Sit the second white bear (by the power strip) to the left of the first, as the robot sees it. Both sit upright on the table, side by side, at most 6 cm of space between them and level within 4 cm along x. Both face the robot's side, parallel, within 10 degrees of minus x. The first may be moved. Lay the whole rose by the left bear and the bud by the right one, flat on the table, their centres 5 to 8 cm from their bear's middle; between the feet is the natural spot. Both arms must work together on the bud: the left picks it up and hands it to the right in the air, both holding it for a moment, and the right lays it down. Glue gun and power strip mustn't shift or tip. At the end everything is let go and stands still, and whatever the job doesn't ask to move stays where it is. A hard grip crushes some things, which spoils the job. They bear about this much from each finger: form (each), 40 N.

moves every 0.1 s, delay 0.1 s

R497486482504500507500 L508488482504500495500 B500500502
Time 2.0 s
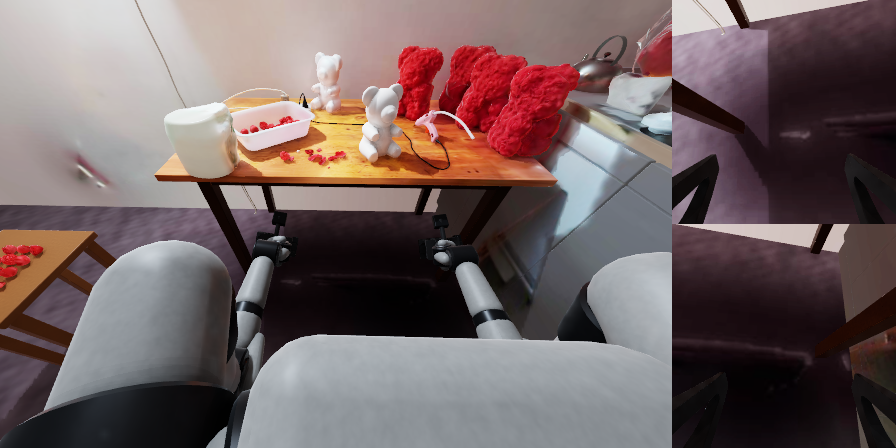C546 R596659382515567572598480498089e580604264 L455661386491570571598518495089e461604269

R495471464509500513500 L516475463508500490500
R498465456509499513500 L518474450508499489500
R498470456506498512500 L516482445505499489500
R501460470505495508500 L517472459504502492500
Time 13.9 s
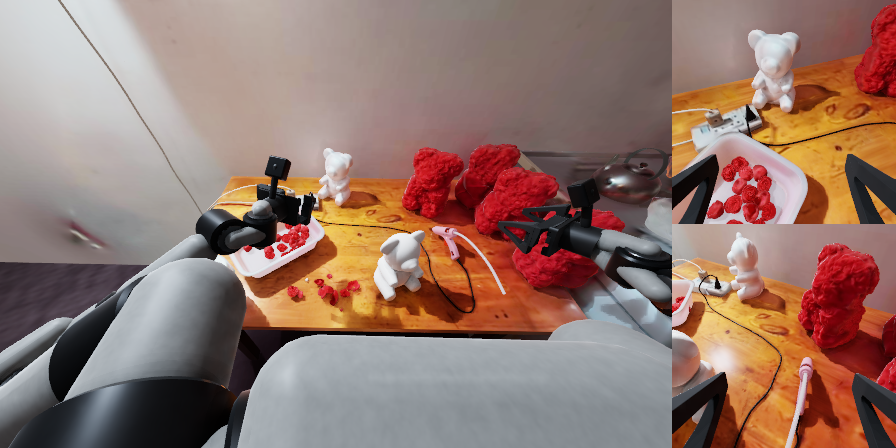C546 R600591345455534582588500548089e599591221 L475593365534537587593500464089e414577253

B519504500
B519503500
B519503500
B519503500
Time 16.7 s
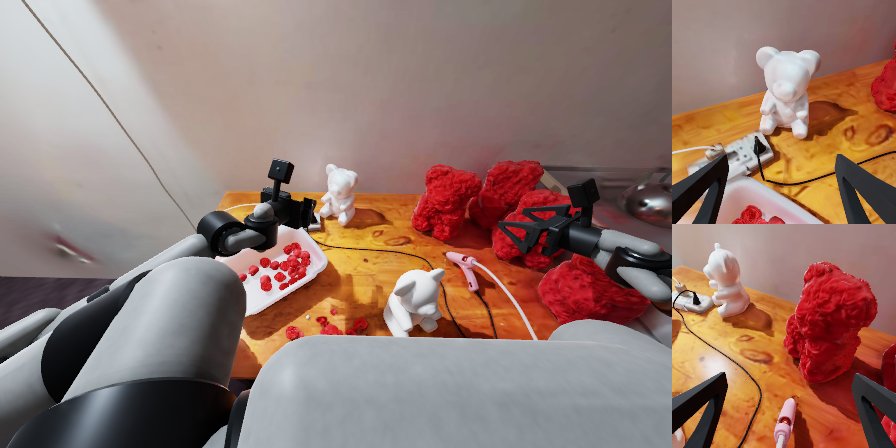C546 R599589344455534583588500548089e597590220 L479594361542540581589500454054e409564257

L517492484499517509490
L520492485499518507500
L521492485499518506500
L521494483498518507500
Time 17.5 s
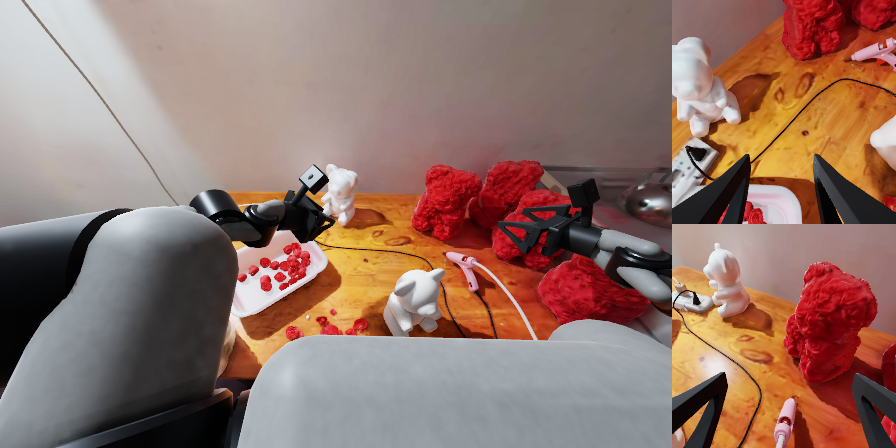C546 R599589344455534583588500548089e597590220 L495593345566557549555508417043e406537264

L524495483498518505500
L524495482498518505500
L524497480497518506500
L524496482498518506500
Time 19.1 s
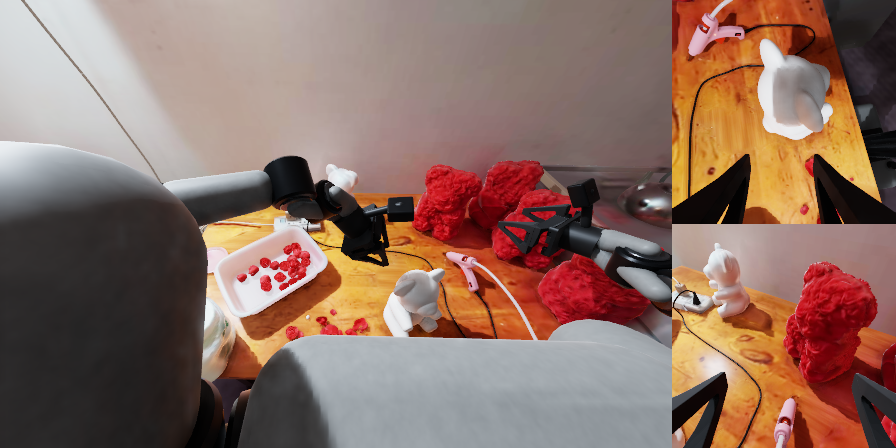C546 R599589344455534583588500548089e597590220 L525597320563577487481500402043e419540284

L509504500
L510500500
L508502499
L507505498
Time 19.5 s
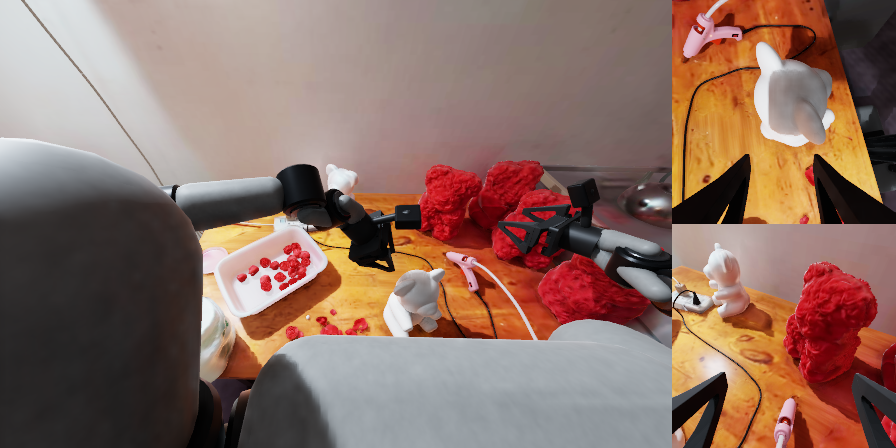C546 R599589344455534583588500548089e597590220 L528599319563576488481500402043e421541287

L506505498e505494505
L506506498e506493505
L504500501
L505496502
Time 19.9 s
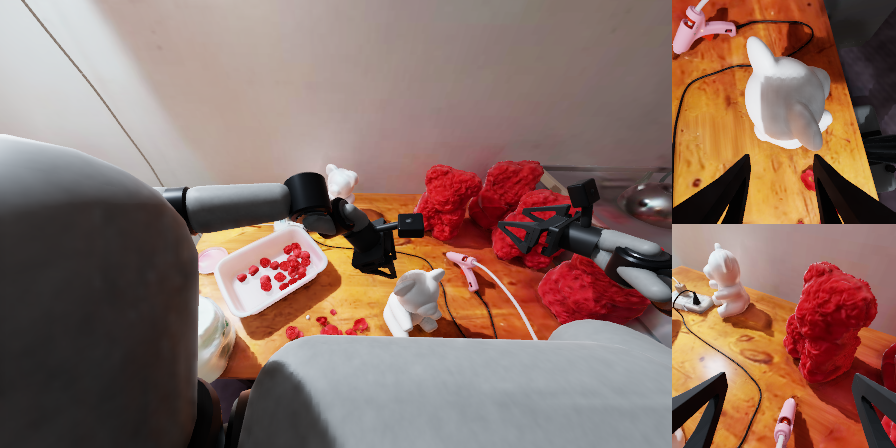C546 R599589344455534583588500548089e597590220 L529602317562577487481499402043e423540288

L503497501
L502497501
L502498501
L502498501
L502498501
L501498501
hold
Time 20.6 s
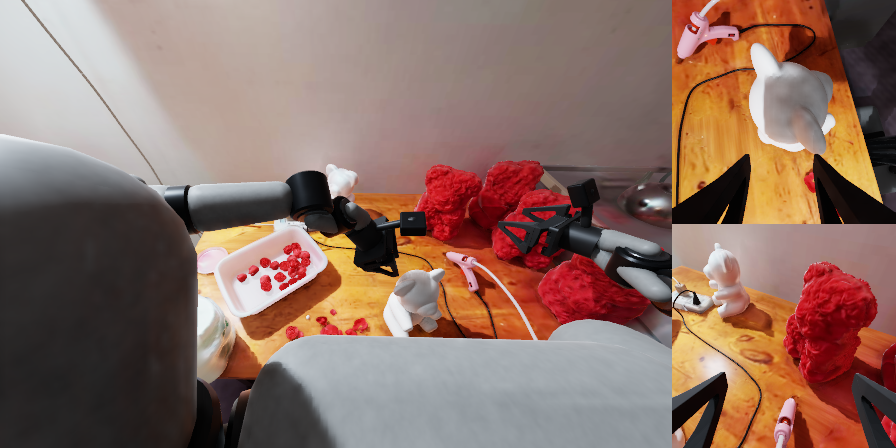C546 R599589344455534583588500548089e597590220 L530601318563577488481500402043e423541288

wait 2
L500500495500492500500
L500500489500484500500
L498501483499482500500
L495505484498481501500e496503493
L494506485498482501500e498500496
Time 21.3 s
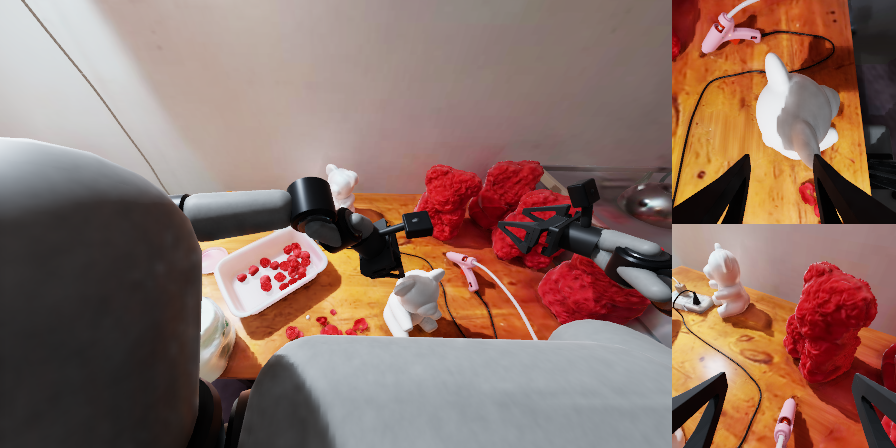C546 R599589344455534583588500548089e597590220 L531601315566575505506501400043e422543287

L495503488499486501500
L496500492500488501500
L497503493499493502500
L498504492499495501500e502494501
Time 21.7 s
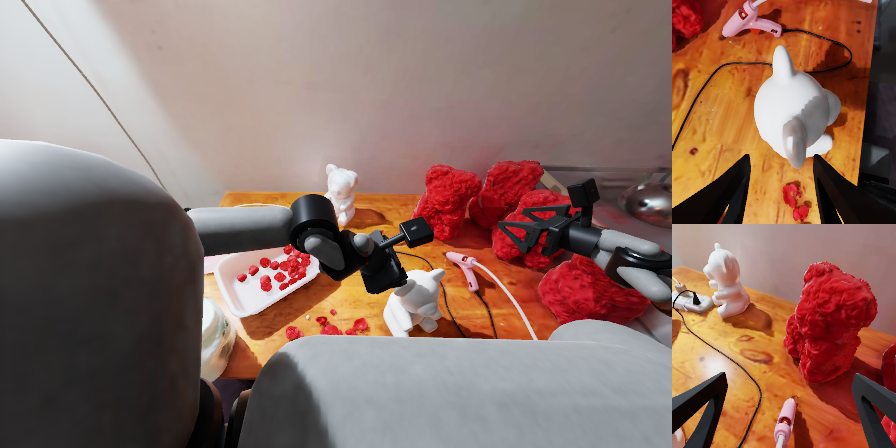C546 R599589344455534583588500548089e597590220 L530601312564575517523502403044e422543286

L498503491499492501500e502492502
L498499494500490501500
L499497497500493499500
L499500496499497499500e518433511
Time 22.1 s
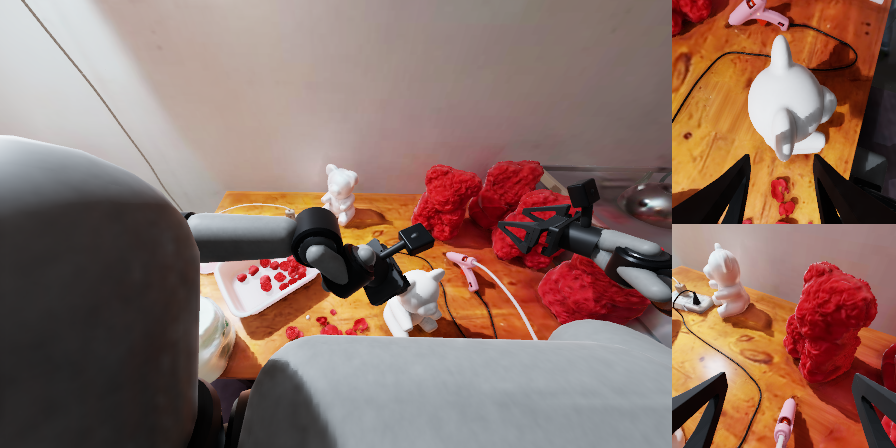C546 R599589344455534583588500548089e597590220 L530601308563575520533499405044e425536287

Re499494499 L499499501502497502500e540402515
Re499494499 L498495508505498503500e535424512
Re499494499 L498493511506499503500e521458506
Re499493499 L498497507504500502500
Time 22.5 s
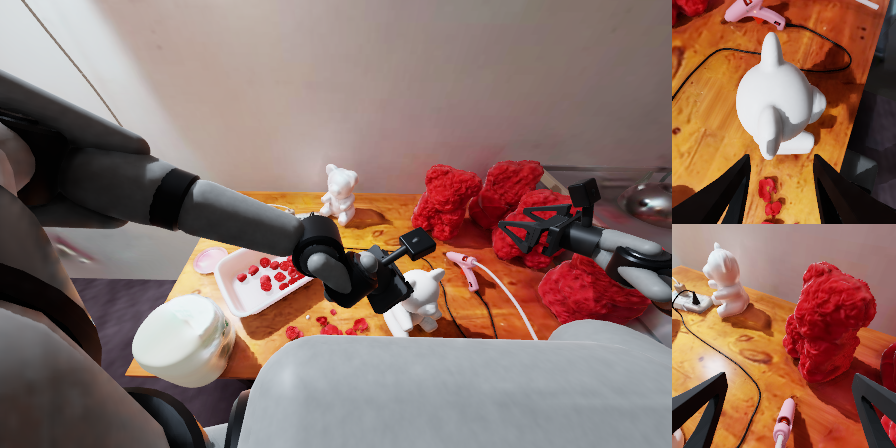C546 R599589344455534583588499548089e597589220 L530601307561576522536498407044e432518289

Re498493498 Le497504503
Le491510501
R502502500e497496500 Le491511501
R501504500e494495499 L495507497e494508504
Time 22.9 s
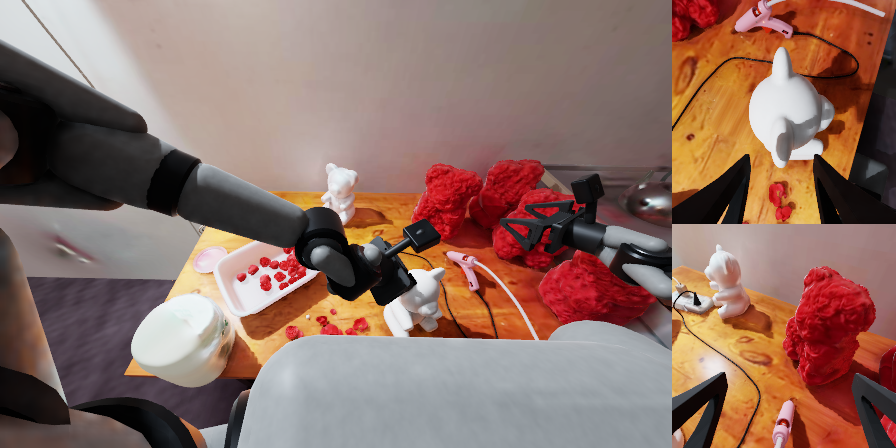C546 R603590346454534582587499549089e603590222 L535601309561575524537500407044e439515290

Re496492499 Le495506504
R499497500e498490499 Le495505504
R499498500e498490498 Le495504504
Re498490498 Le496503504
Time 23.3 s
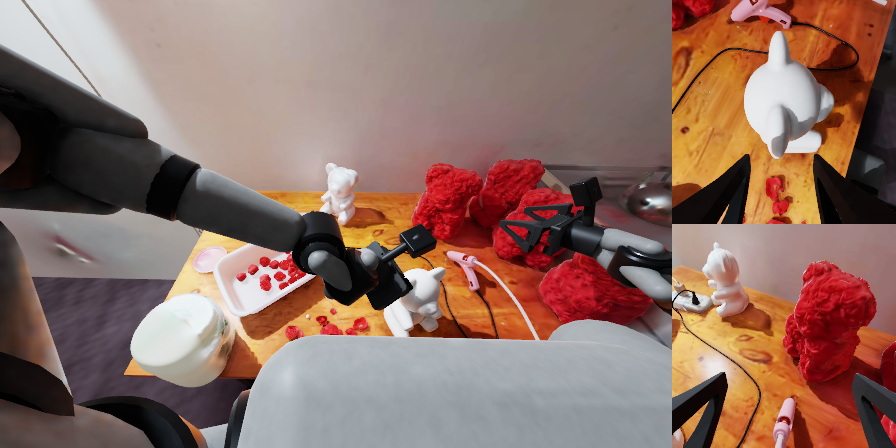C546 R604590346455534583588500548089e603591222 L534602309560576524537500407044e439515290

Re498490498 Le496503504
Re498490498 Le496503504
Re498490498 Le496503504
L505506502
L508511503500501500500
L510510504e519497513
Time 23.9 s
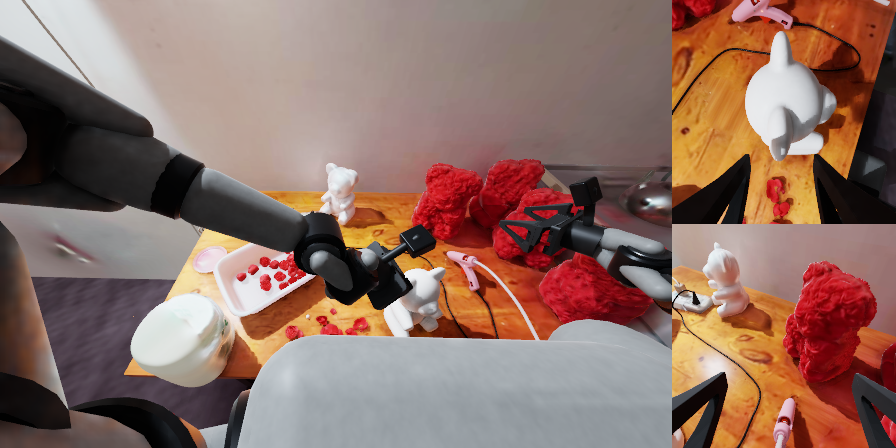C546 R604590346454534582587500548089e603591222 L535604310560576524536500407044e441515291

L508504501
L506504501
L506504502
L506505502500501500500
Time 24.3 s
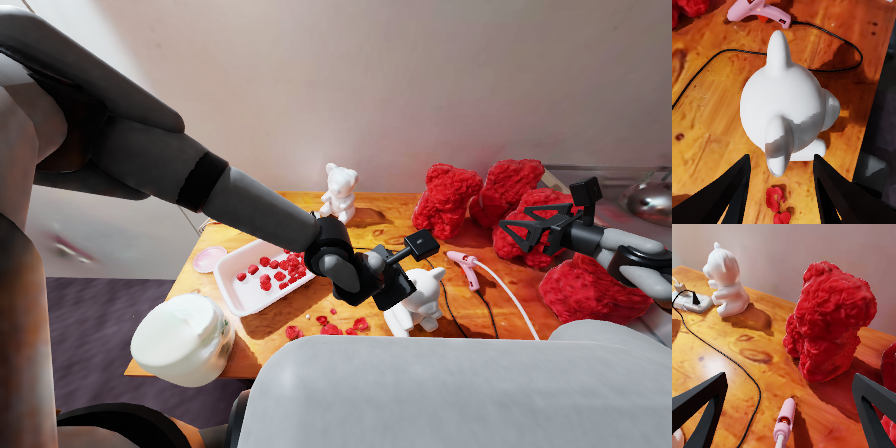C546 R604590346454534582587500548089e603591222 L538607311561576523536500407044e446514294

L506505501e506503506
L505505502e506504506
L505506501
L505503500
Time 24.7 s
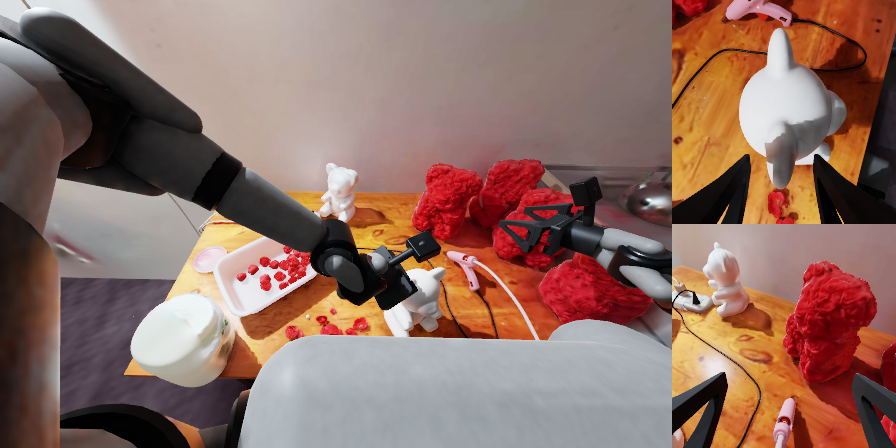C546 R604590346454534582587500548089e603591222 L539609312560576523535501406044e449514296

L503501499
hold
hold
hold
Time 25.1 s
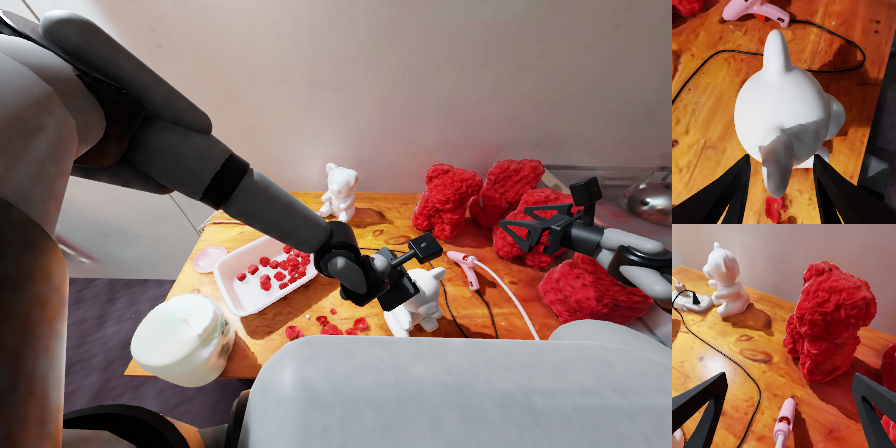C546 R604590346454534582587500548089e603591222 L540610311561576522534500406044e451514297

hold
hold
hold
hold
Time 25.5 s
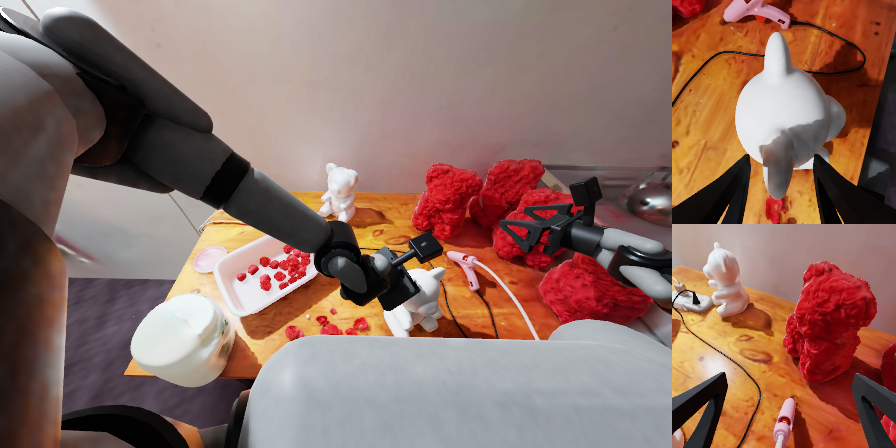C546 R604590346454534582587500548089e603591222 L540609312561576523535500406044e451514297

L500500500499500500495
L500500500499500500495
L500499500500500500490
L501499499500500500490
L501499499500500500490
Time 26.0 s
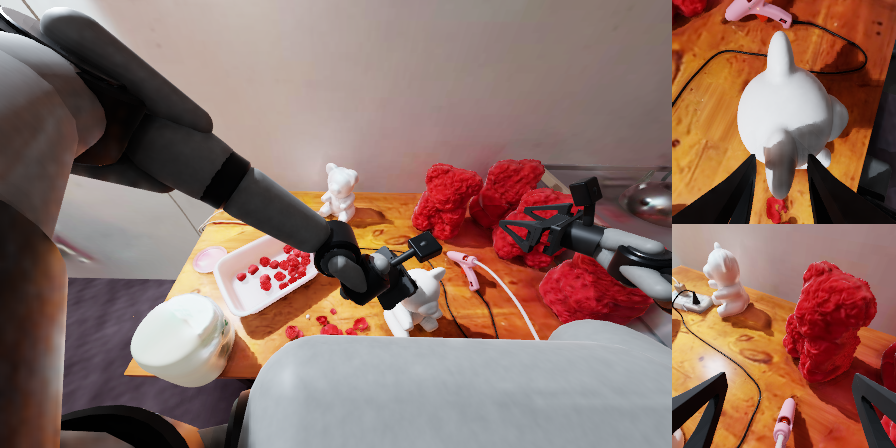C546 R604590346454534582587500548089e603591222 L540610312561576523535500406033e451514297

L500499499500500500490
L500499500500500500490
L500499500500500500490
L500500499500500500491
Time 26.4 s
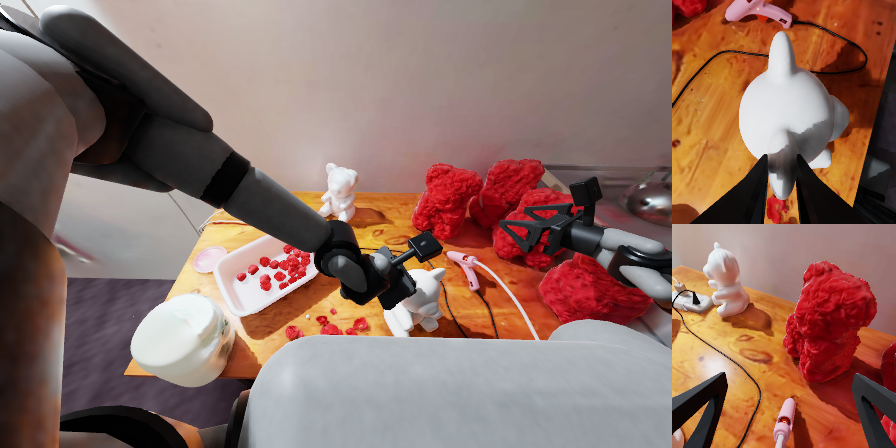C546 R604590346454534582587500548089e603591222 L540609312561576523535500406018e452513297

L500500500500500500492
L500500500500500500493
L500499500500500500495
L500499499500500500495
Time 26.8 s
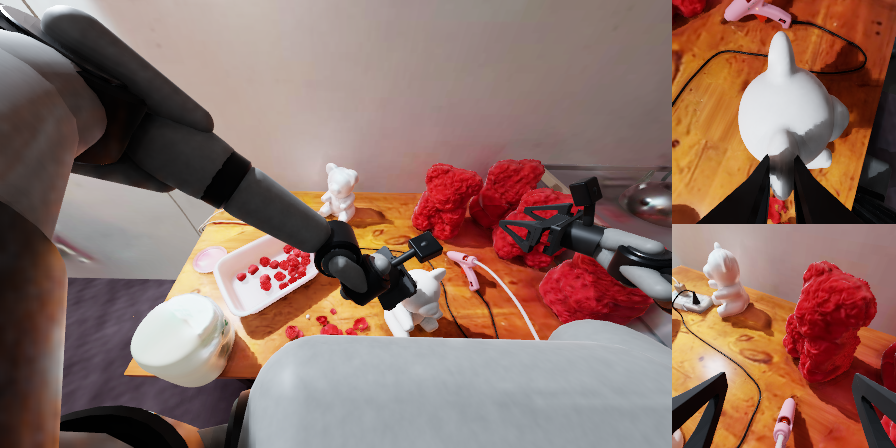C546 R604590346454534582587500548089e603591222 L540609312561576523535500406015e452513297

L500500500500500500505
hold
hold
hold
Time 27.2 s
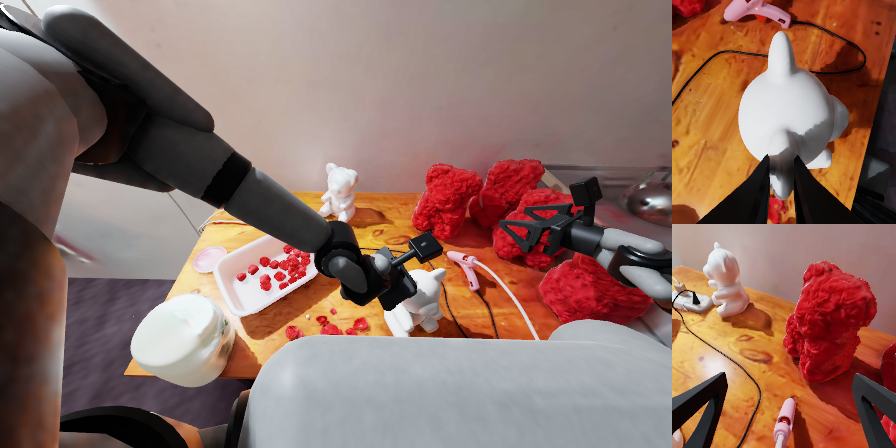C546 R604590346454534582587500548089e603591222 L540610312561576523535500406015e452512296

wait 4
L501486506500502500500
L503472512500504500500
L504477525501510501500
L505490531501516501500
L502500538501517502500
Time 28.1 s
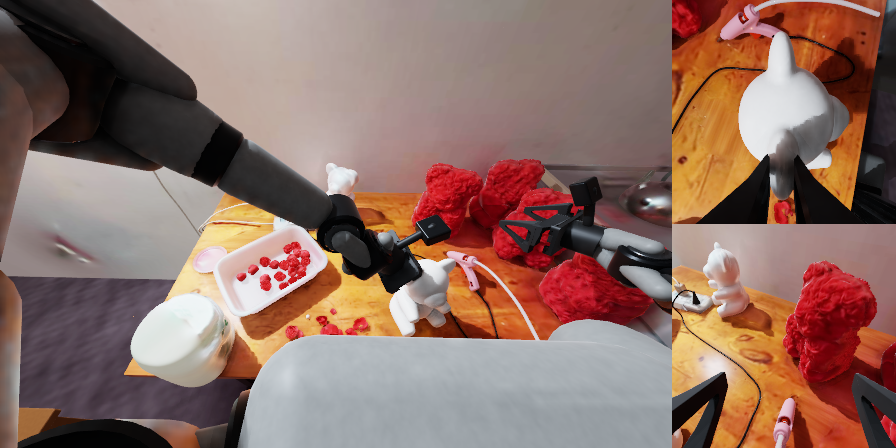C546 R604590346454534582587500548089e603591222 L542603319564576513522499402015e452507294

L506499535501518501500
L506499521501511500500
L505500521500511500500
L509501522499515500500
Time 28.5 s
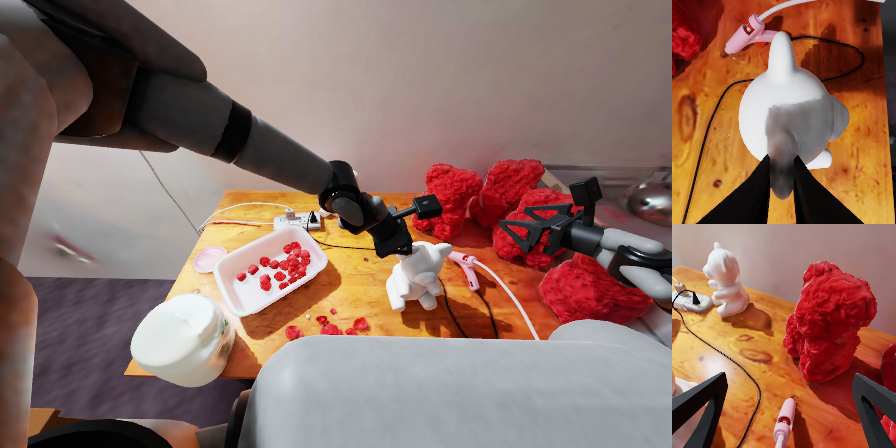C546 R604590346454534582587500548089e603591222 L544603329564577503504500400015e455508296

L507498525501511500500
L506501516501510499500e504512509
L506506511499511499500e504515510
L504505514500508500500
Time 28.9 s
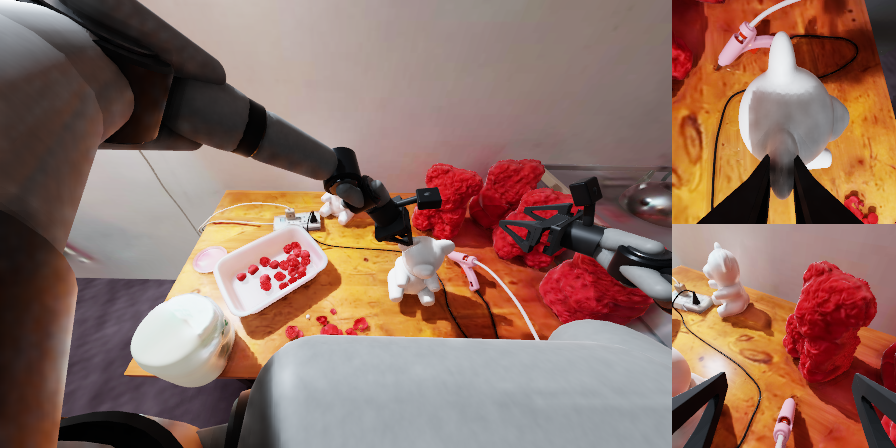C546 R604590346454534582587500548089e603591222 L546603337564577492487500401015e458511299

L503507507500504500500
L504507502
L503509500
L501508502
